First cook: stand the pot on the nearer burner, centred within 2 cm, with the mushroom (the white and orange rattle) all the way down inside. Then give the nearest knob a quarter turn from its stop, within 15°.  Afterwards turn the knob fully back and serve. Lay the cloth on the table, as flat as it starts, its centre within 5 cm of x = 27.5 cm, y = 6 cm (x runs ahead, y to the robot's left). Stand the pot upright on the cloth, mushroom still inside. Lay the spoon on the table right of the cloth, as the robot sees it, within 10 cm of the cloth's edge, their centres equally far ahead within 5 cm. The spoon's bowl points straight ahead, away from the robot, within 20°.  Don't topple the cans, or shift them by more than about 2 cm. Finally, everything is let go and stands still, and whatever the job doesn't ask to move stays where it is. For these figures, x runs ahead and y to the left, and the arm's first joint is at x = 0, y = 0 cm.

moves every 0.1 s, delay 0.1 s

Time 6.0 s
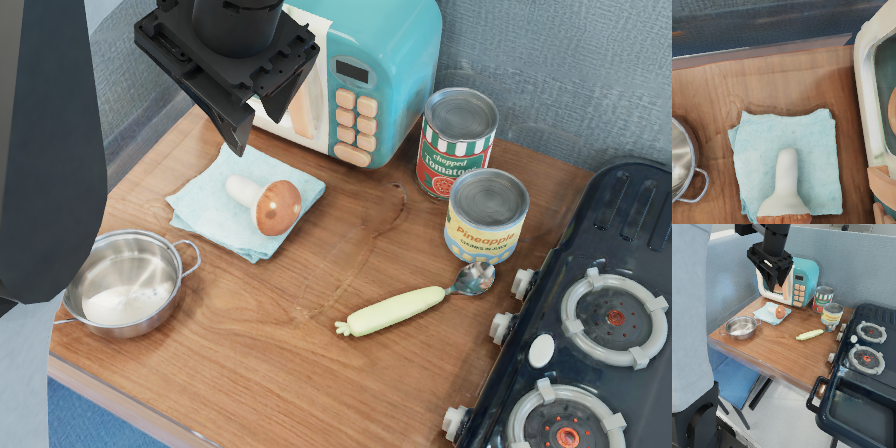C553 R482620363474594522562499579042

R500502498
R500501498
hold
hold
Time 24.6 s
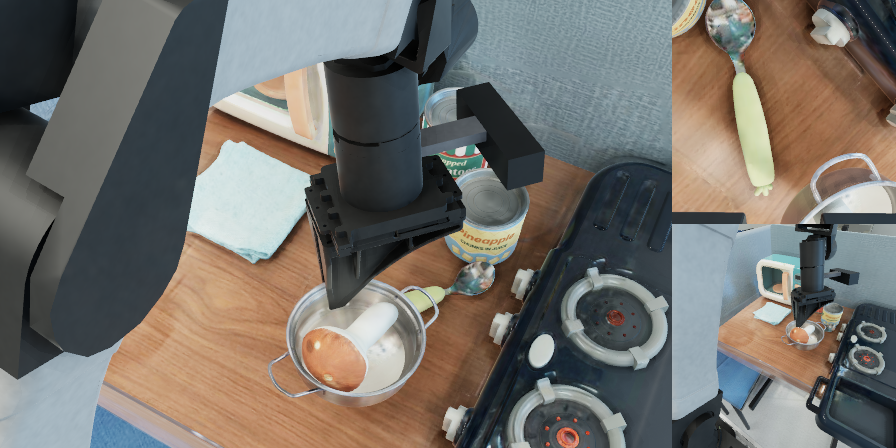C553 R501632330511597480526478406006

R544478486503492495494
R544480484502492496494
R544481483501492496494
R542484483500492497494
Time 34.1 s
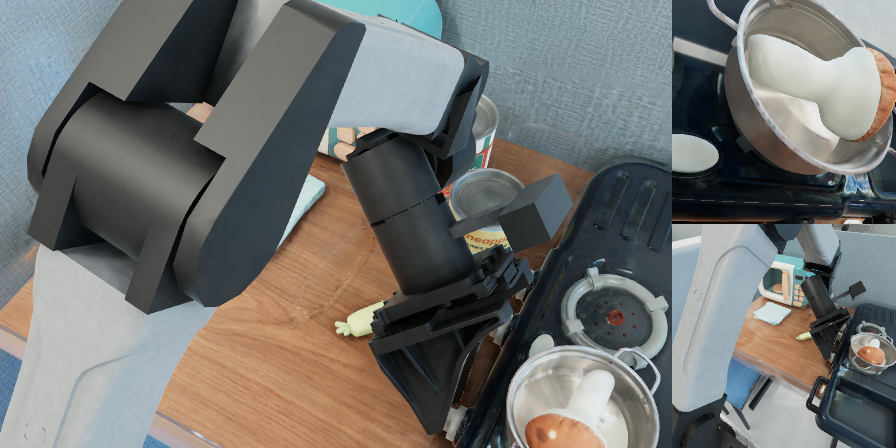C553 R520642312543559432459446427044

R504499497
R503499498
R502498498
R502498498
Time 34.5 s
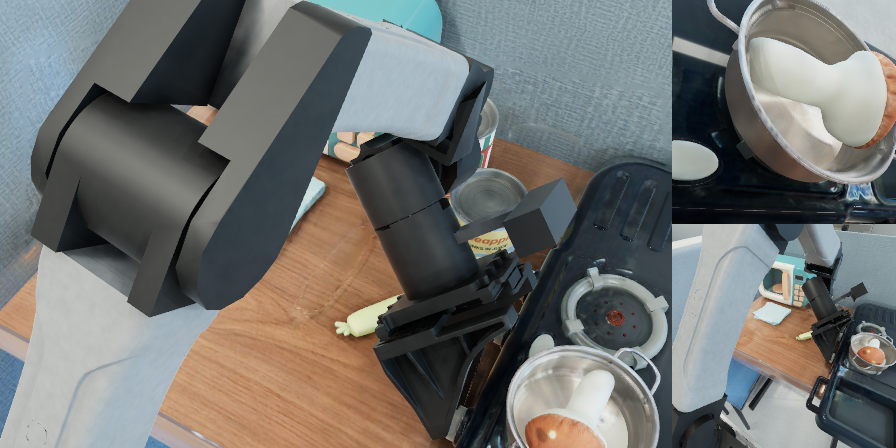C553 R520642311544559432459446427044

R501497499
R501497499
R501497500
R500498501
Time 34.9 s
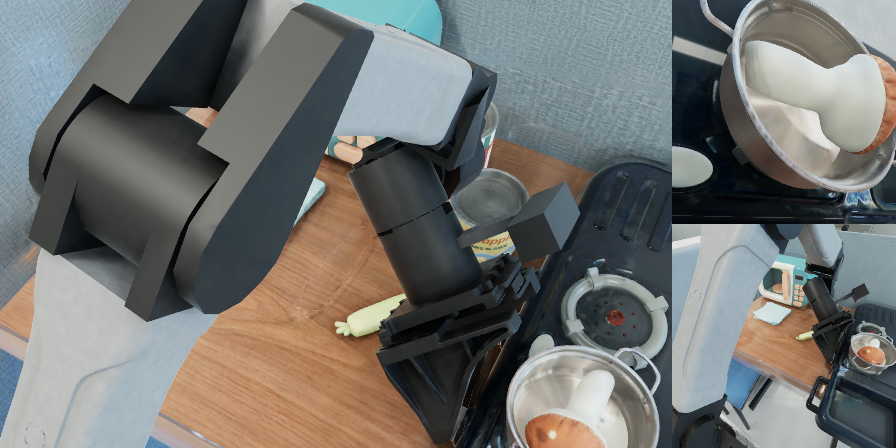C553 R521642310544559432459446426044

R500498502
R499499501
hold
hold
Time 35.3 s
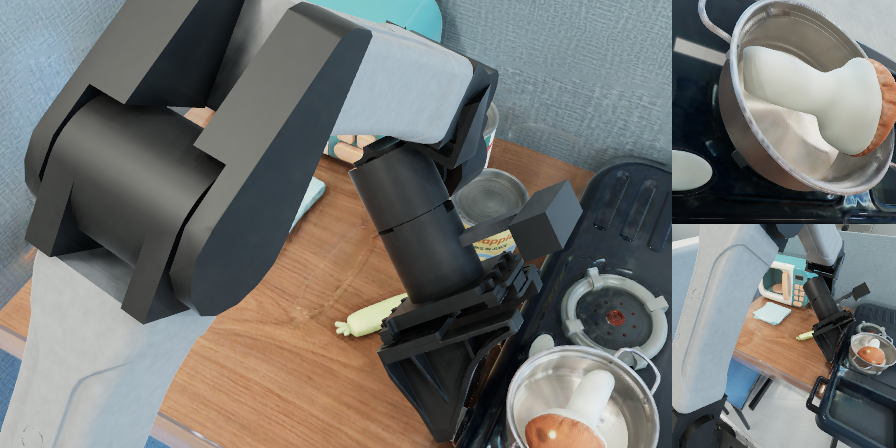C553 R521642311544560433459447426044

R499500501500501500495
R499500501500501500495
R499500501500501501493
R499500500499500501493
R499500501500500501495
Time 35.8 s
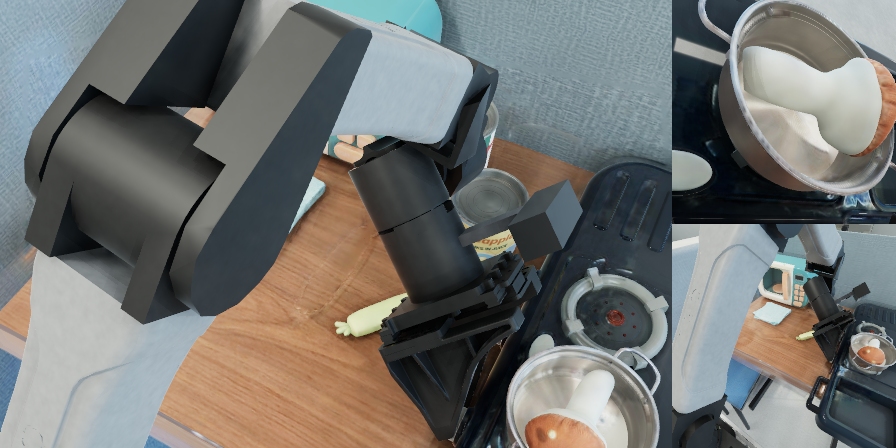C553 R521642311544559433459446426028

R499500501500500500493
R500500501500501500493
R500500501500501500493
R500500501500501500493
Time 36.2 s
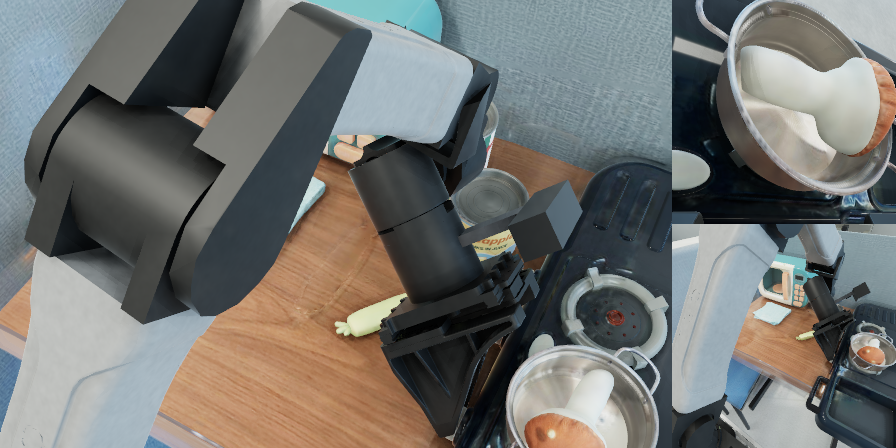C553 R520642311543560433459447426025

R500500500499500500495
R501500498498500500495
R501500498498499500506
R501500498
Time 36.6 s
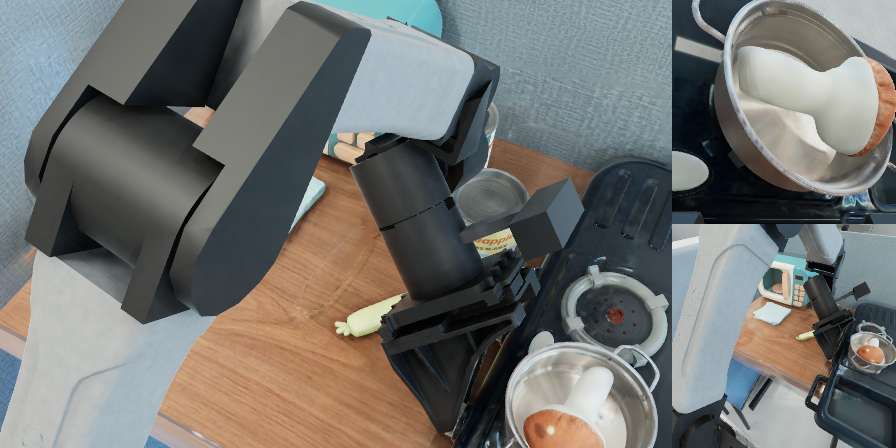C553 R521642311543560433458447426025

R500500498
R500500497
R501500497
R501500497
R501500498
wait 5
R503503504505500497500
R506506509511500494500
R507506511517500491500
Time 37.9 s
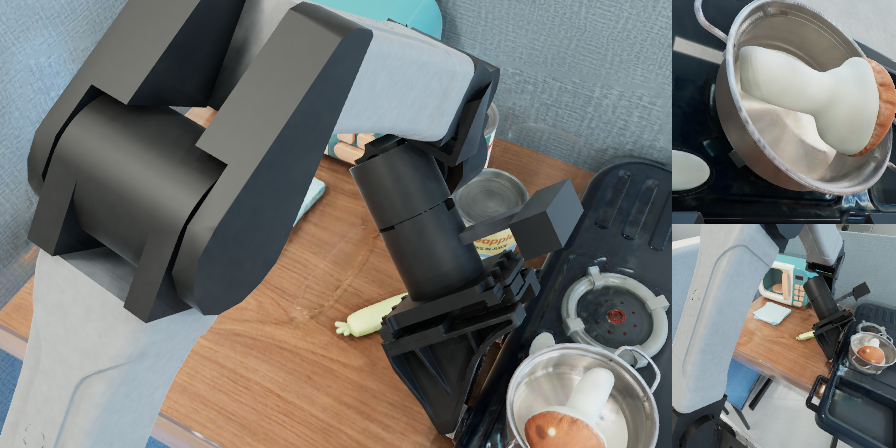C553 R521642311545559433459447426025

R507505515523500489500
R507504517528501488500
R507503517530501487500
R507502517532501487500
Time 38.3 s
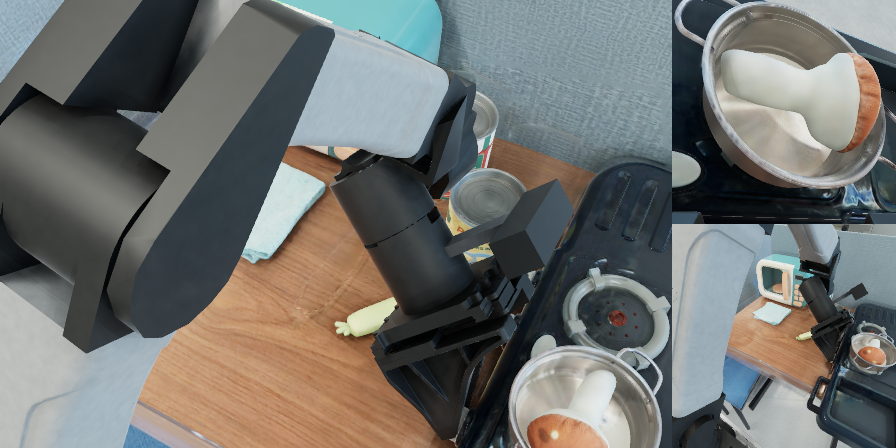C553 R521642311553563443455463418025

R508501518533501488500
R508499518533501488500
R508498519532500488500
R507497519533500488500
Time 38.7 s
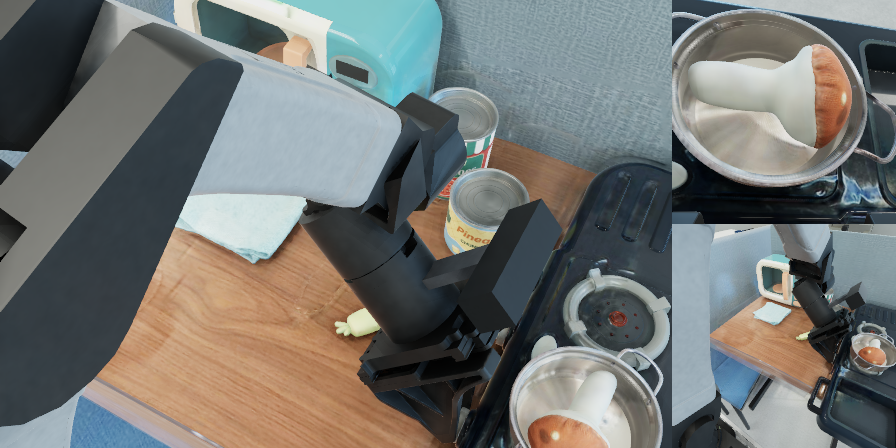C553 R521642311561567458452489413025

R507495519533500488500
R507493519533499488500
R507492519533499488500
R507490519533498487500
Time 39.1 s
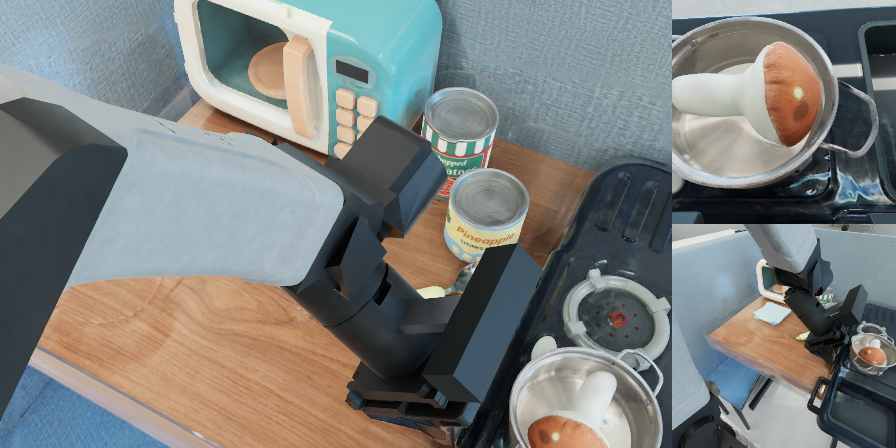C553 R521642311569567474452515413025

R507489519533498486500
R508486520534498486500
R508484520534497486500
R508482520534497485500
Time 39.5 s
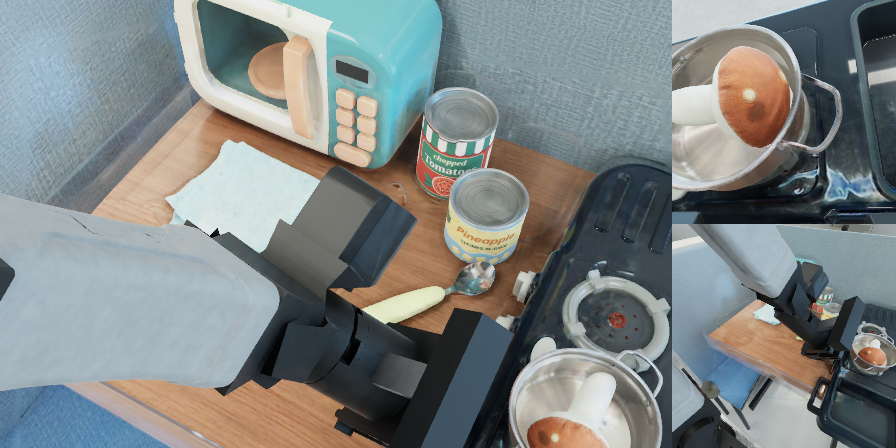C553 R521642311577563489456540420025

R509479520535497484500
R507479518534497484500
R506479516533496484500
R504482514529497486500
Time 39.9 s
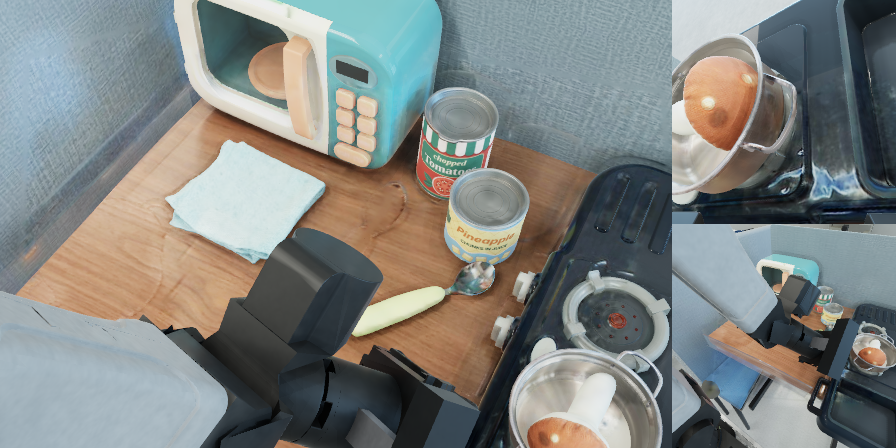C553 R521642311584554503462563432025

R503485512525497489500
R503486513520497491500
R502488511516497494500
R501491510512497496500
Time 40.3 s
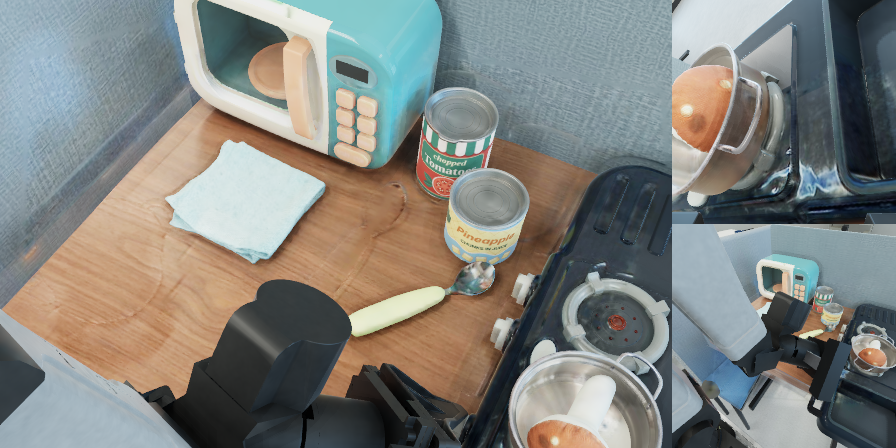C553 R522642310588547509467573440025

R499493508510496498500
R498496507509496499500
R497498506508496499500
R497497506508497499500
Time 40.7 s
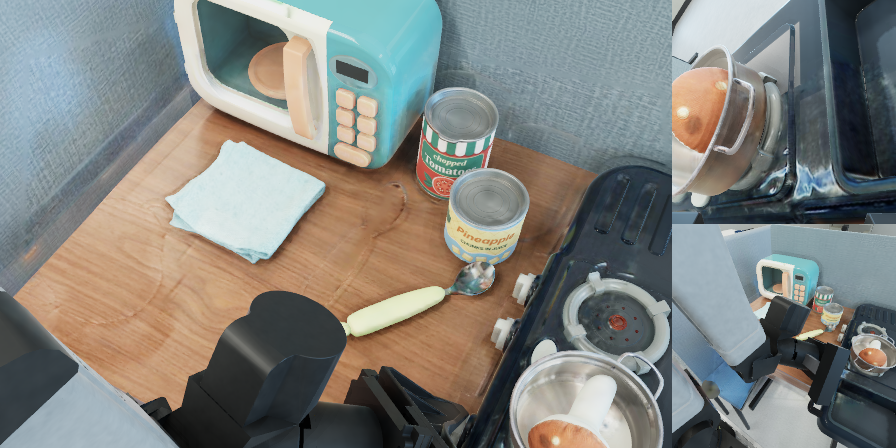C553 R522642310589545510468576443025

R497497506507497500500
R497497506506497501500
R497498506506497501500
R497498506506497501500
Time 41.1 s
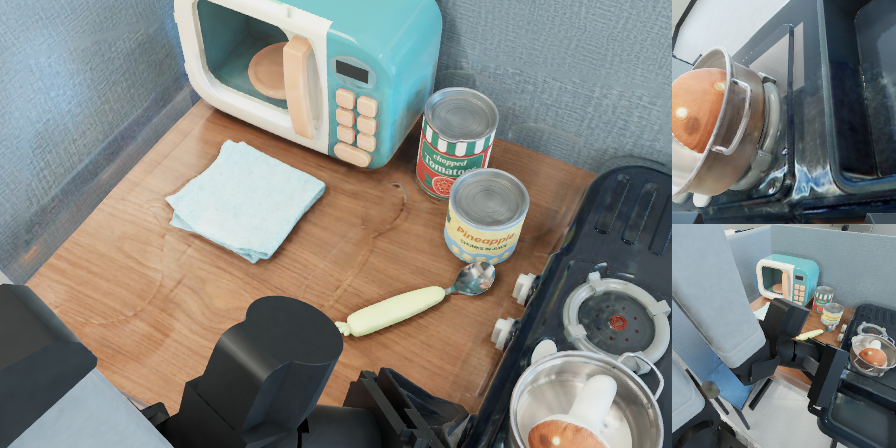C553 R522642310589544510469576443025

R497497506506497501500
R497497506505497501500
R497498506504497500500
R497498505503497500500
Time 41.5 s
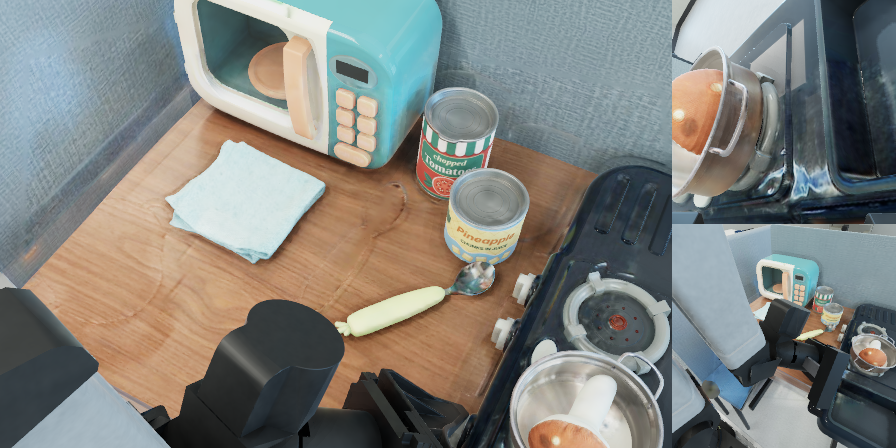C553 R522642310589545512468577445025

R498498504503498500500
R499498504
R500498504
R500498504
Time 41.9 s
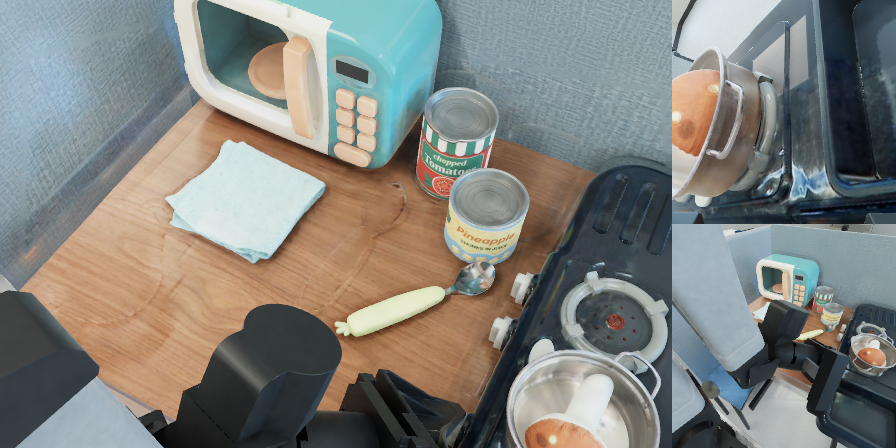C553 R521642311589545513469578446025

R500498503
R500498502
R501498502
R501498501
R501498501
R501498501
R501498502
R501498501
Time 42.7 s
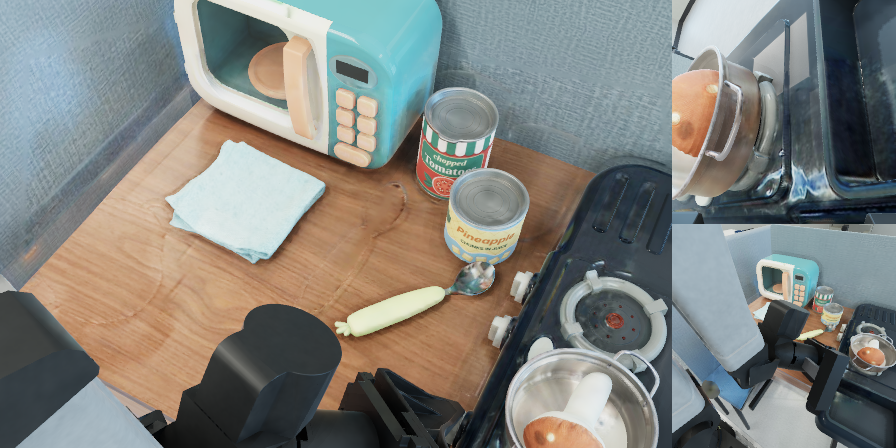C553 R521642311588545514469578447025

R501498501
R501498501
R501498501
R497507494493500504500
R493516488486501509500
R493517489486501508500
R493517487483501510500
R492517485480501511500
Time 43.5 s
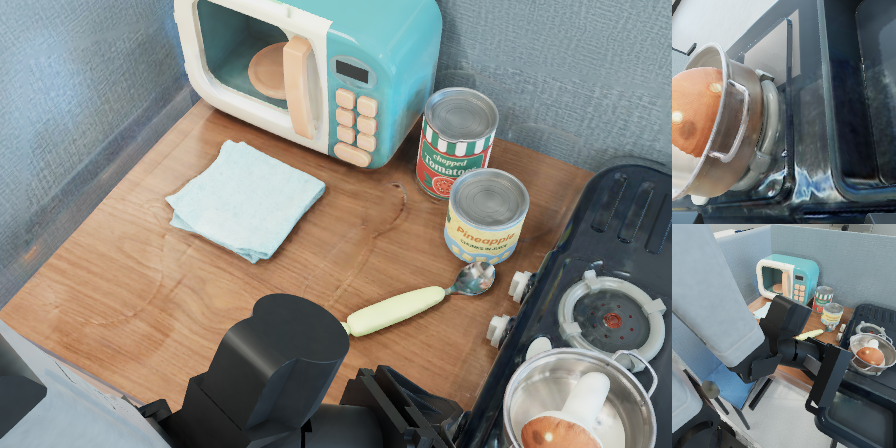C553 R521642311586550512466574442025

R492516485475501513500
R492514485473501514500
R492512485471501514500
R491511484471501514500
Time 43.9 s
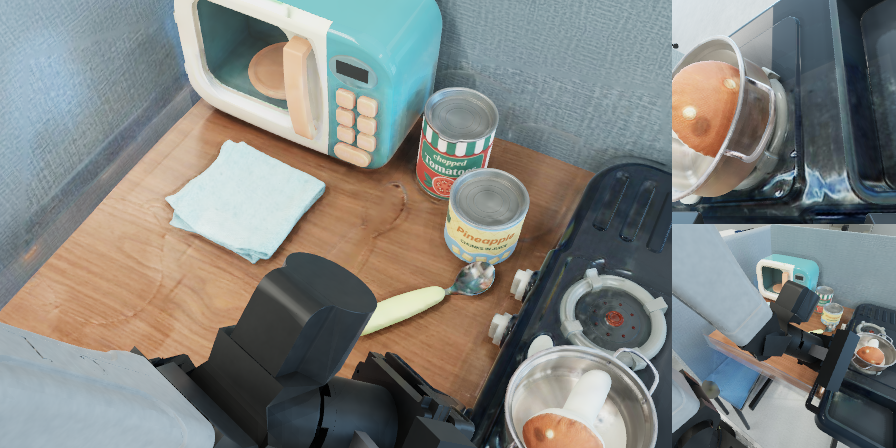C553 R521642312581559504460561432025

R491510483471501514500
R492508482470501513500
R493507482470501512500
R493506482470501512500
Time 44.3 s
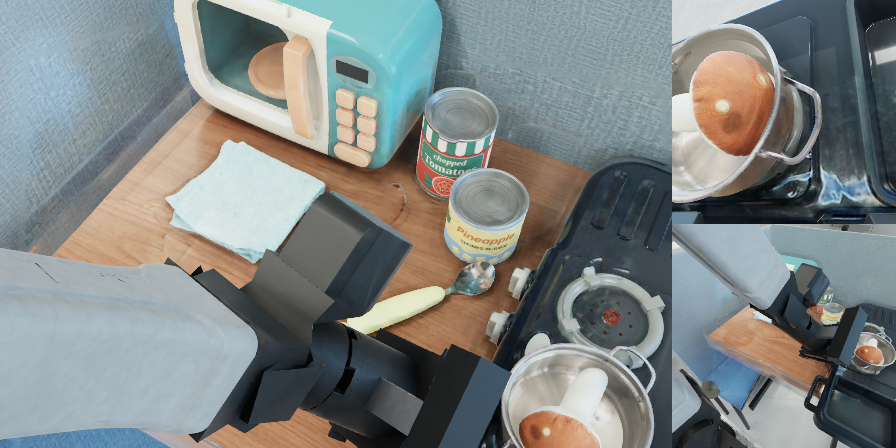C553 R520642312573568492454540421025

R494505482470501512500
R494503482470501512500
R494502482470500511500
R494501482470500511500
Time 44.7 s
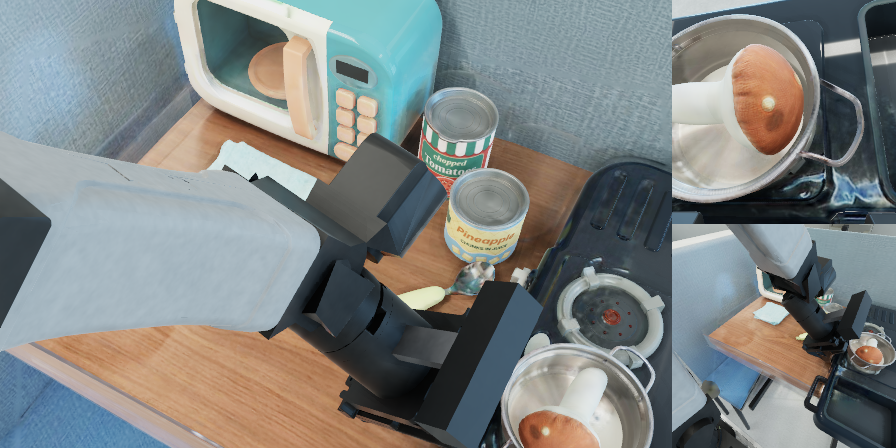C553 R520642312564573477451516414025

R494500482470500511500
R494499482470499511500
R494498482470499511500
R494497483470499511500
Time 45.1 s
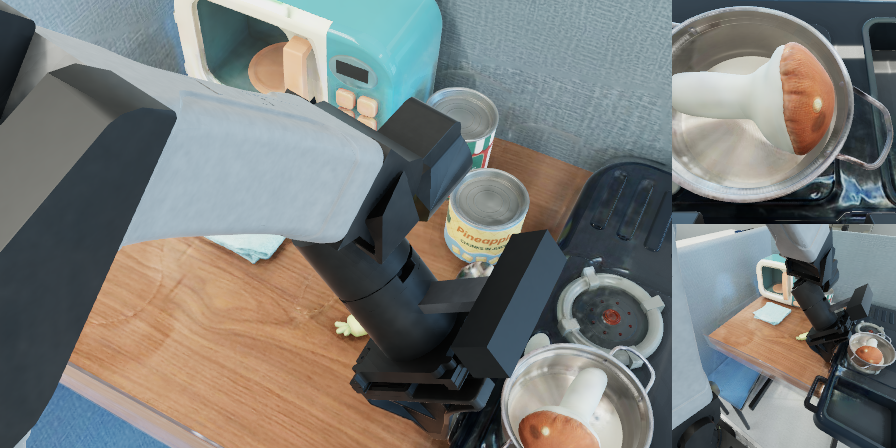C553 R520642311554574459451489414025

R495496483470499511500
R495495483470498511500
R495494484470498511500
R496493485470498511500
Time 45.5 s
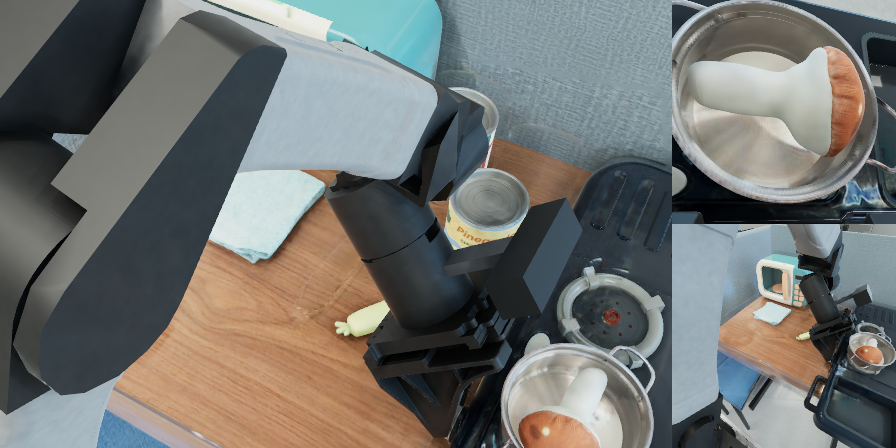C553 R520642311547570446453468418025

R498494488471497510500
R499494490473497509500
R500495492476497508500
R501496493479496507500
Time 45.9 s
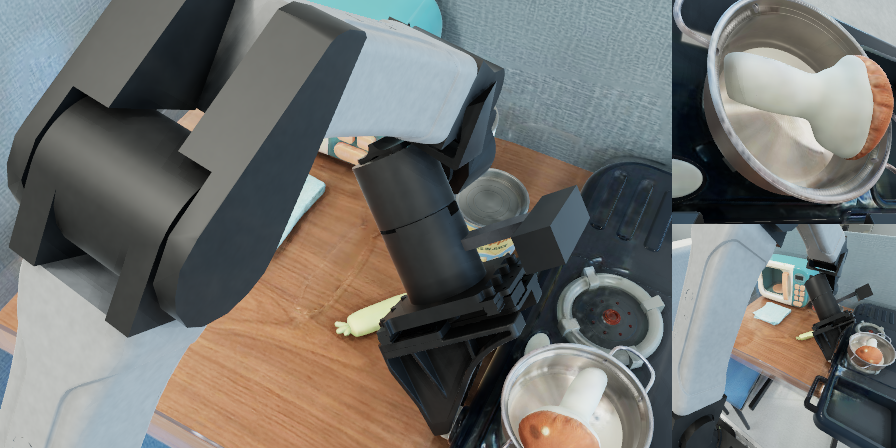C553 R520642311539563432458447427025

R503498495483496504500
R504500496485496503500
R504500495487496502500
R503500494489496501500
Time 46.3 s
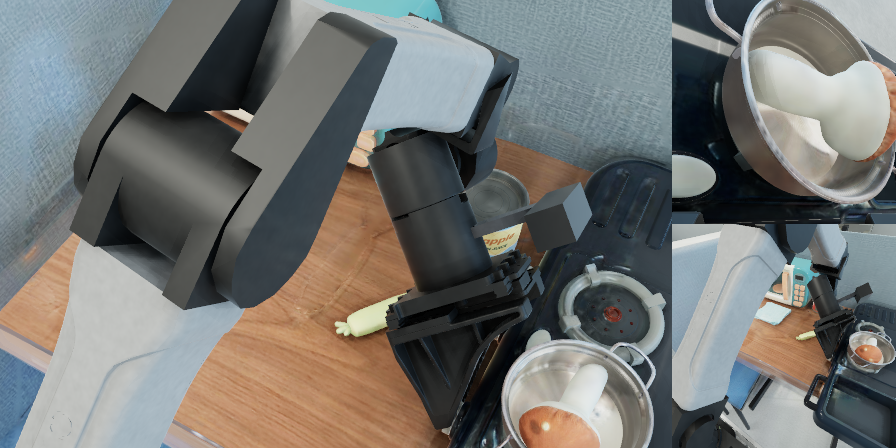C553 R520642312536559427460439432024

R503500494491495500500
R503500494492495499500
R503500494492495499500
R503500494492495499500
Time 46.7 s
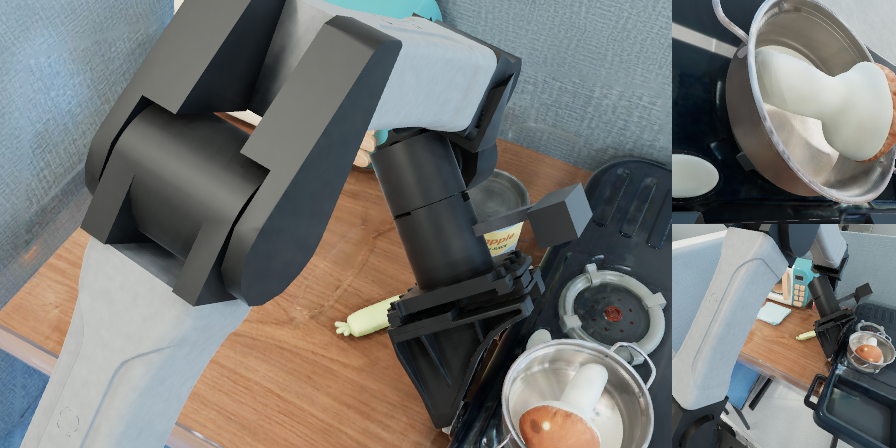C553 R520642312536558427461438432024

R503500494493496499500
R503500494494497500500
R503500495496499500500
R502500496
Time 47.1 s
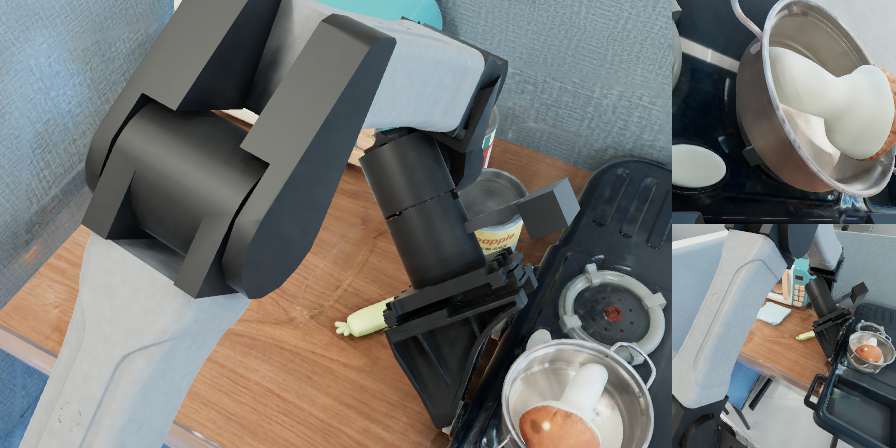C553 R520642312540553425463435434024

R501500497
R501500498
R501500498
hold
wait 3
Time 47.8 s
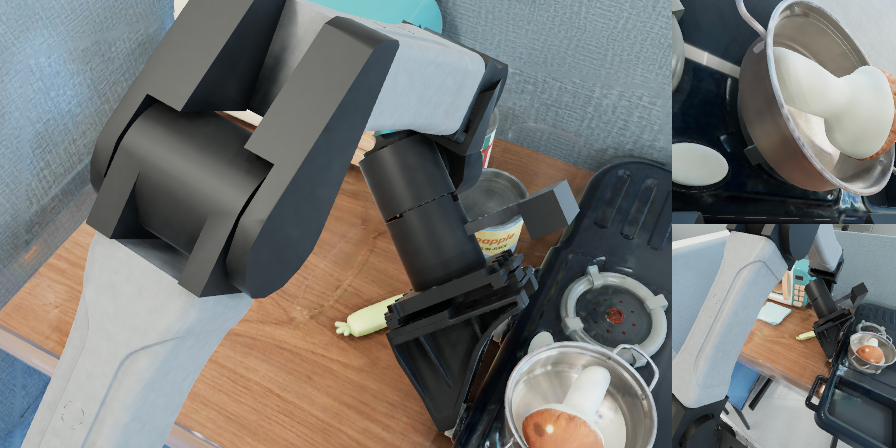C553 R520642311540552425463434435024

hold
hold
hold
R499500501501500500516
R499500501501500500516
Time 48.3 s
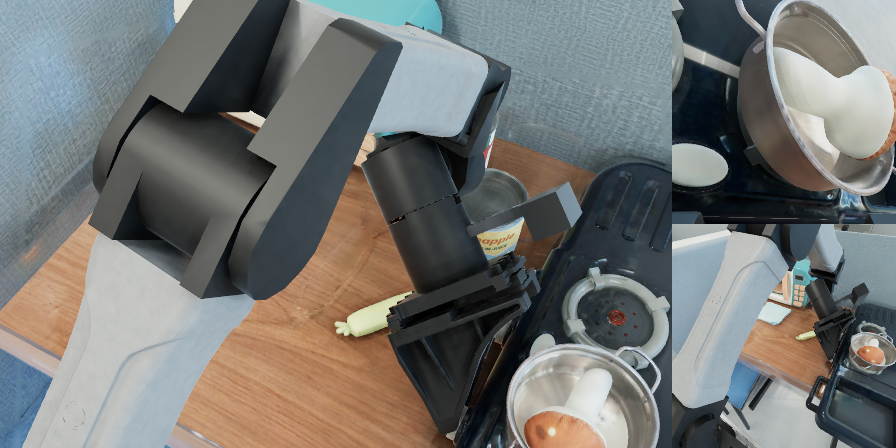C553 R521642311539552424463434435028

R499500501501500500512
R498500502
R498500503
R498500503
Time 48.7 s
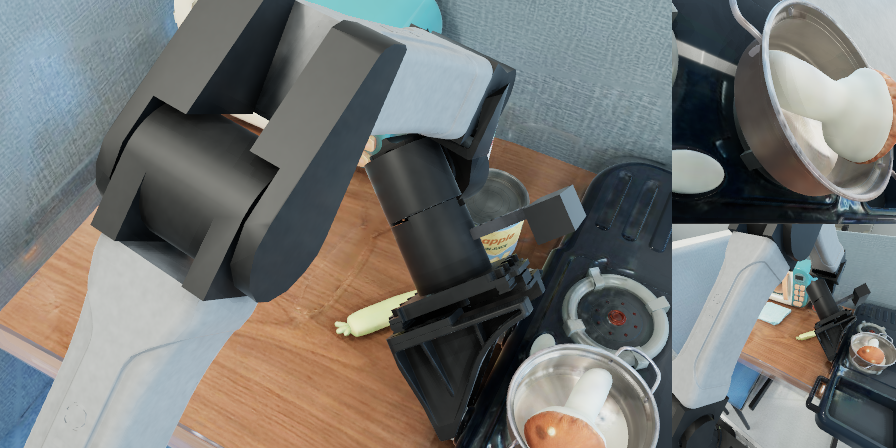C553 R521642310539552424463433435041

R498501502
R494501507504501499500
R489502511507502497500
R484499516511502495500
R481495520515502492500
R478488526521501491500
R479481529524500490500
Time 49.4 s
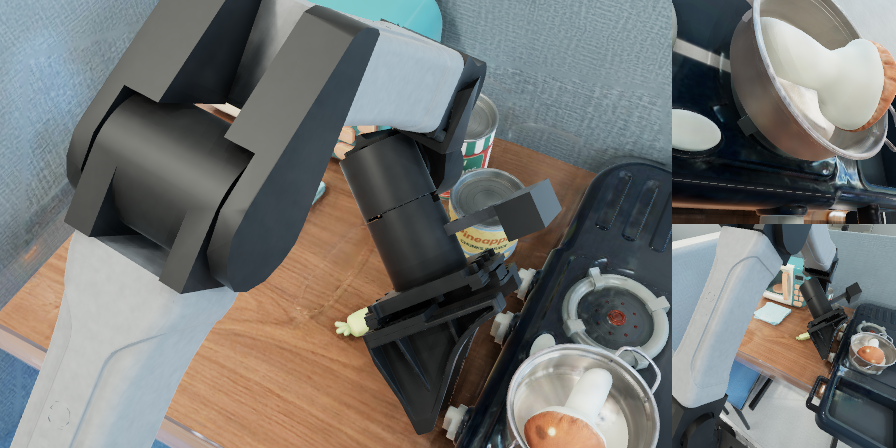C553 R515641313541556428461439431041

R481479533526495492500
R482481537526491494500
R484488537523486498500
R486493536519482502500
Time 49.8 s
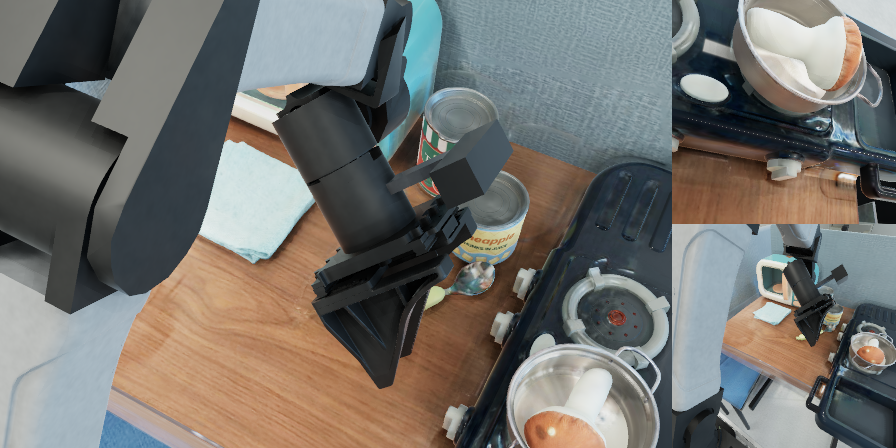C553 R508635321551566445464459416041

R489497533516480504495
R491497531514478505495
R492497531513477506495
R492496532513476506500
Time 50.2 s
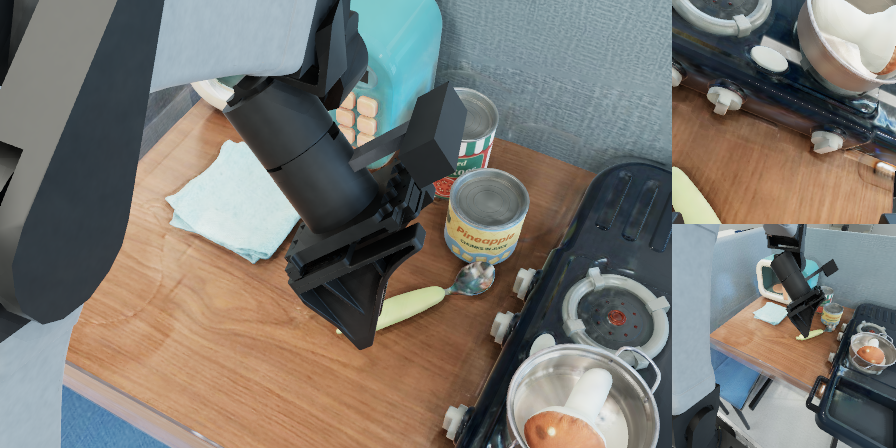C553 R505635328556574464484468407035

R492496532513475506500
R491496531512475506500
R490496532512474506500
R490496532512474506500
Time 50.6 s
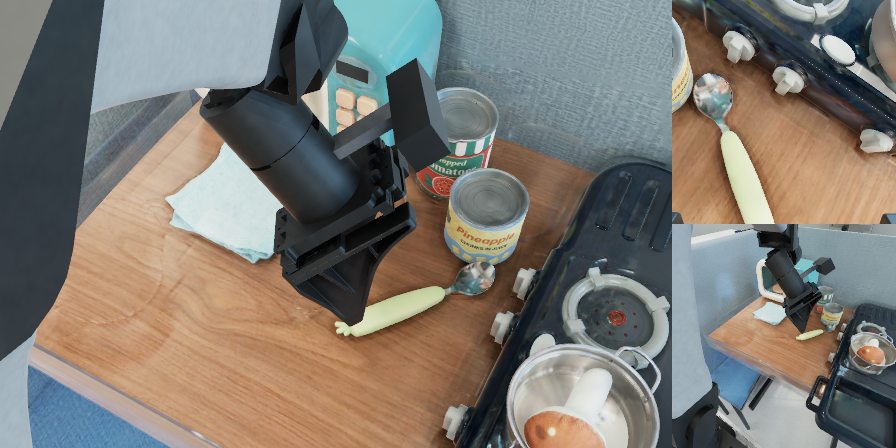C553 R502636334557580483507475403033

R490495532513474506500
R489494531513474506500
R489493532513474505500
R488493531513474505500
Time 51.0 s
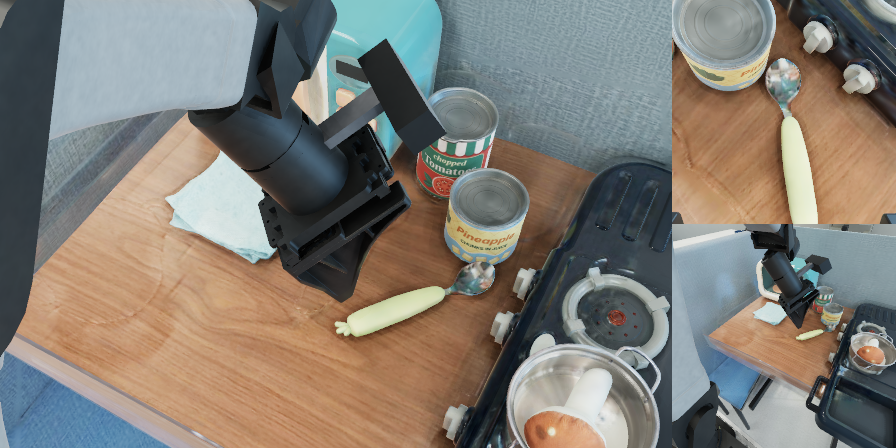C553 R499637340553585503530485406033

R488493531512474505500
R488493530512474505500
R488492530512474505500
R488492528513474505500
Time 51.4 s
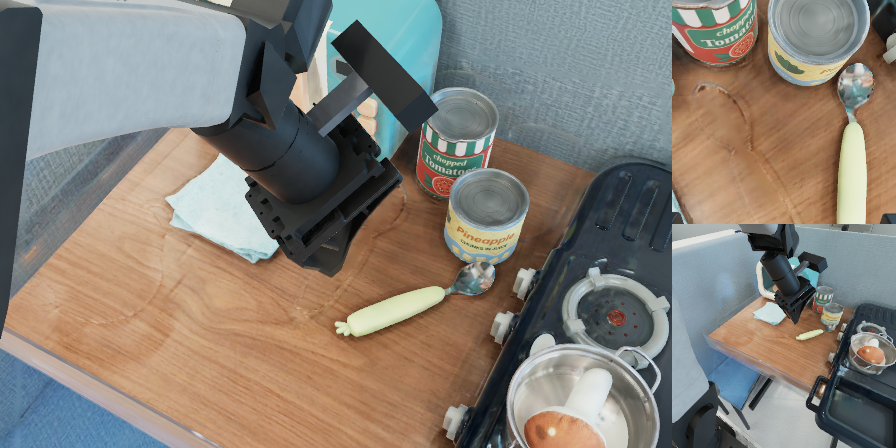C553 R495638348543587524554496416033

R488491528513474505500
R488491527512475505500
R493490522510481503500
R495490519510484503500
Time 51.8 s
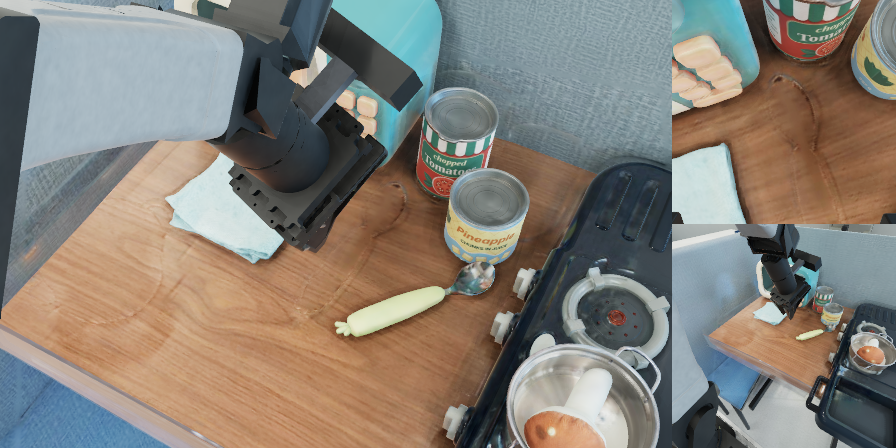C553 R492638354532587538569506428033

R496492516509485503500
R496493514508486503500
R496494511506489502500
R496496511506489502500
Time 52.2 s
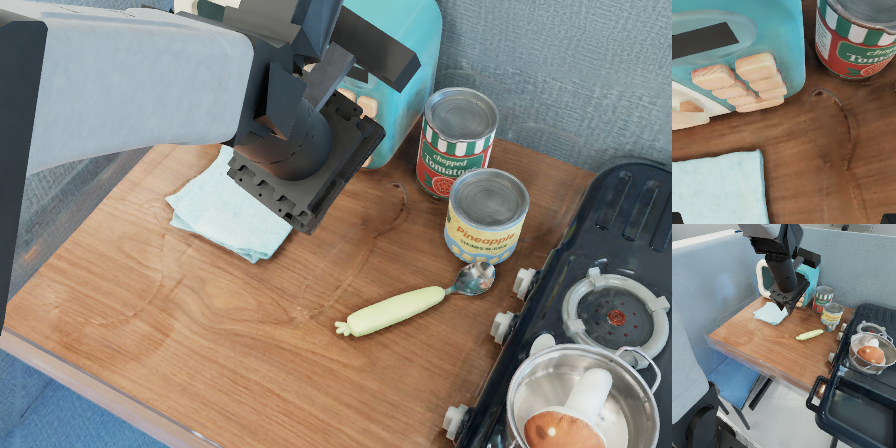C553 R491637357524586546577512437033

R496497511506489502500
R498498510505491501500
R499499508504493501500
R499501507503494501500
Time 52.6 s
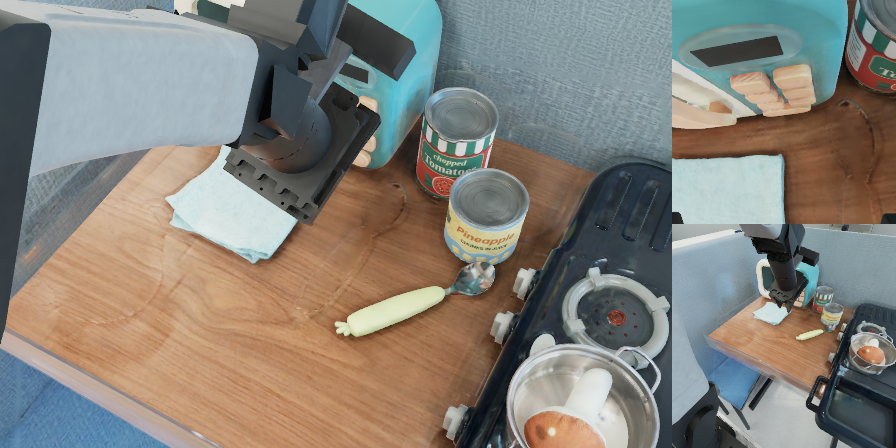C553 R489636359519584551582516444033

R500501505502495501500
R501502504502497500500
R502501503
R502501503
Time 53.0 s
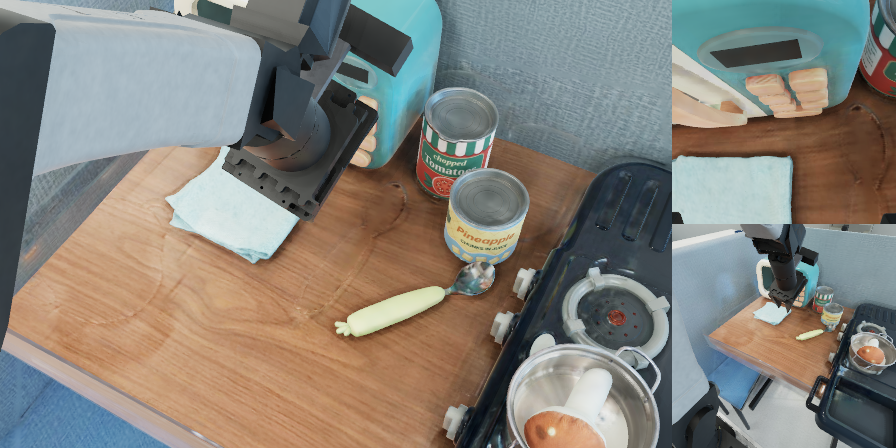C553 R489636360517583552583517447033

R502502502
R502502502
R501502501
R501502500
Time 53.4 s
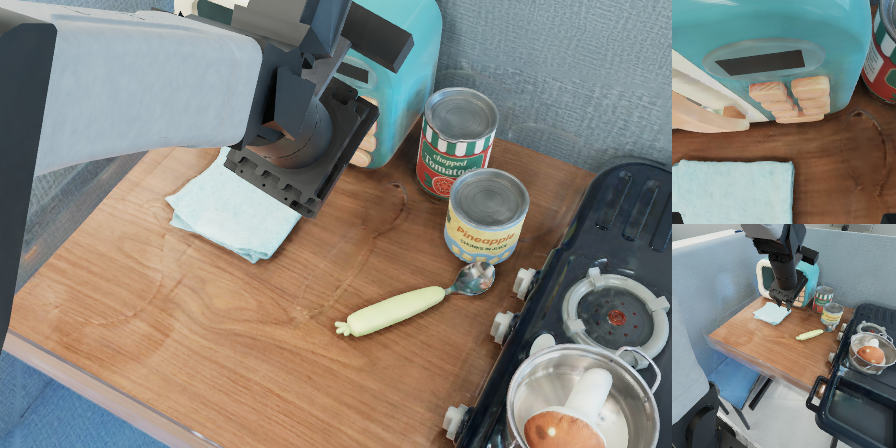C553 R490636361517583554583517448033

hold
hold
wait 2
R498506504
R497511508501500500500
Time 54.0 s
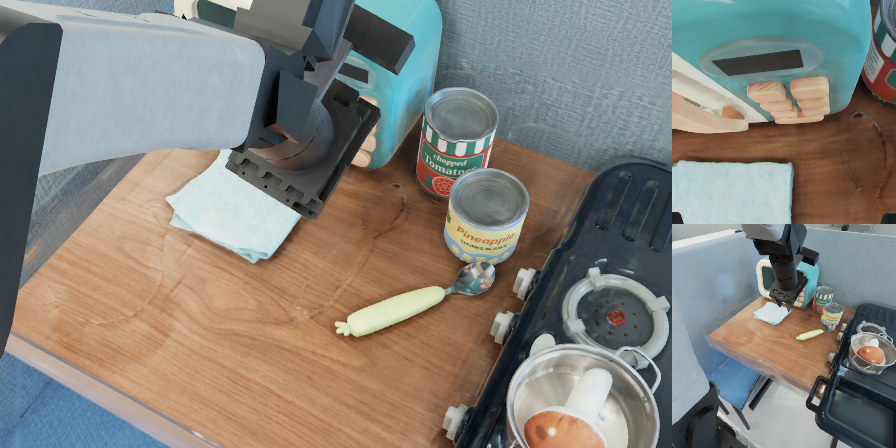C553 R490636361516583554584517448033

R497510508
R498510506
R498508505
R498508506
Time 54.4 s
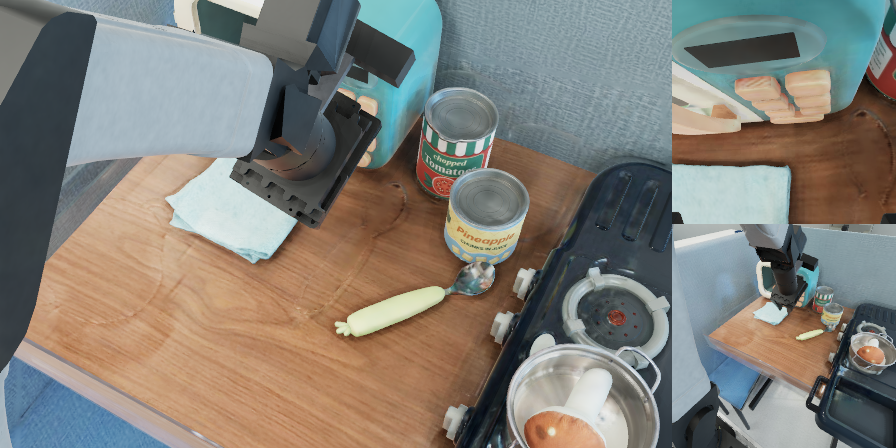C553 R490641362516583553584517448033

R497507505
R497506503
R497505502500500500500
R496506501
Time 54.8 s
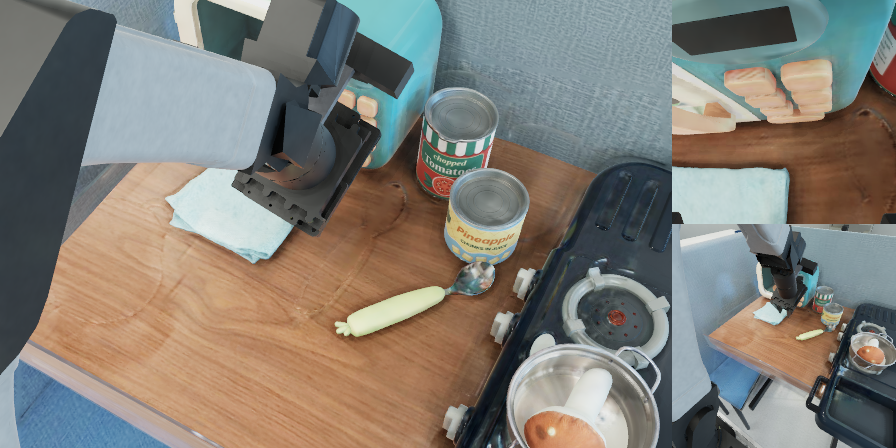C553 R490644362516583553584517448033

R496507501
R496505501
R497502502
R497499503
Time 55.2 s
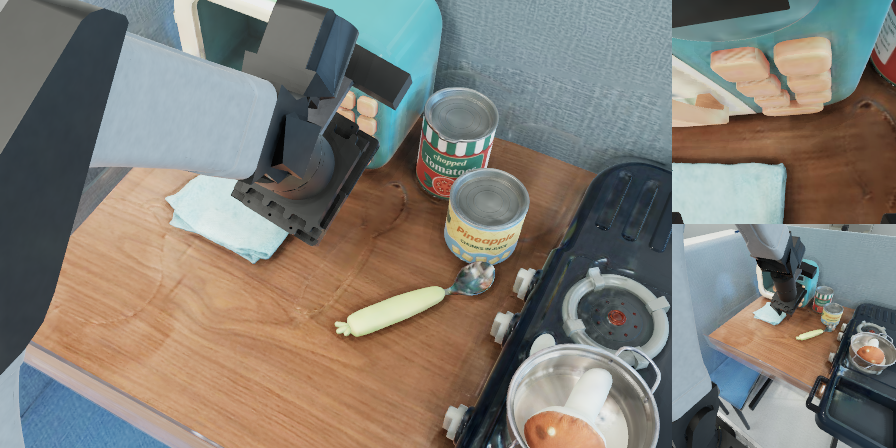C553 R490646361516583553584517448033

R497499503
R497499503
R497499503
R497499503
R497499503
R497499503
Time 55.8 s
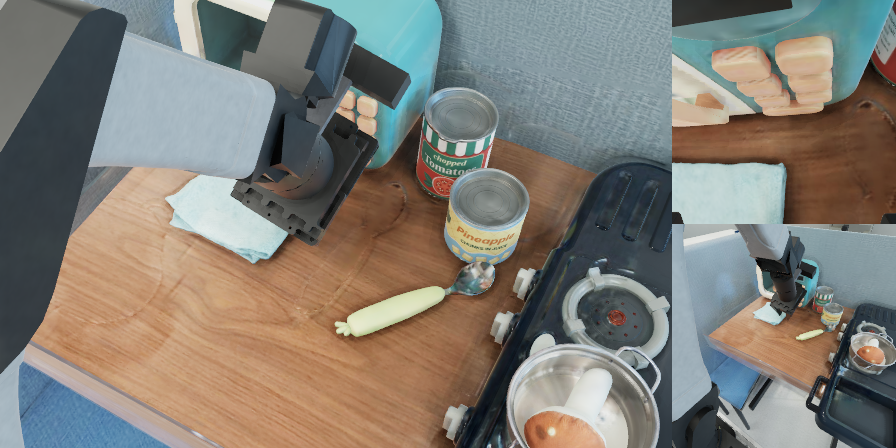C553 R490646361517583553584516448033

R497499503
R497499503
R497499503
R497499503
R497499503
R498499503
R498499503501500501466
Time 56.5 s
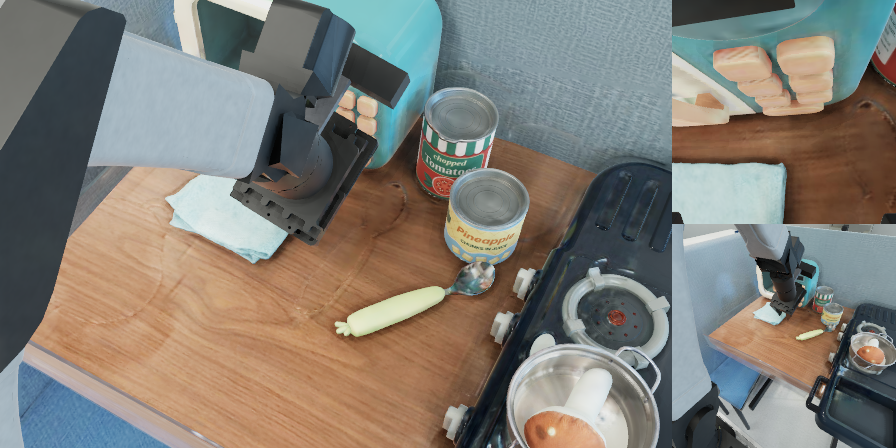C553 R490646361517583552584516448033

R497499503501500501466
R498500501500500501480
R498501498498501501493
R499501498498501501493
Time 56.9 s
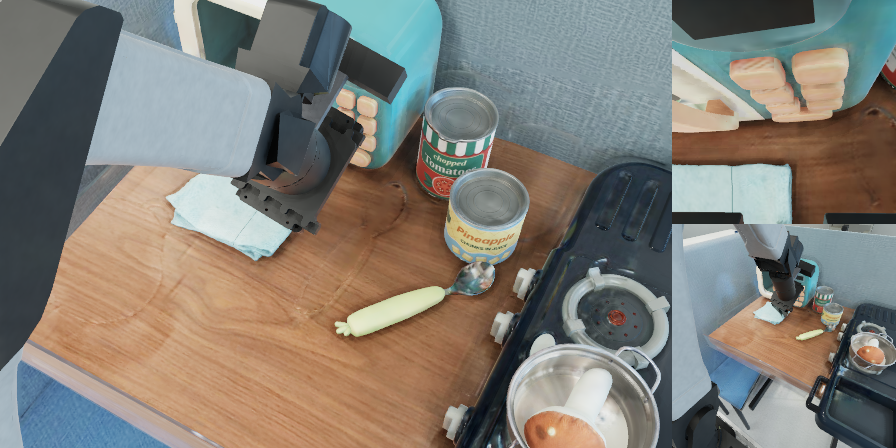C553 R489645362517582554584517448007

R500501498498501501493
R500501498
R500501498
R500501498
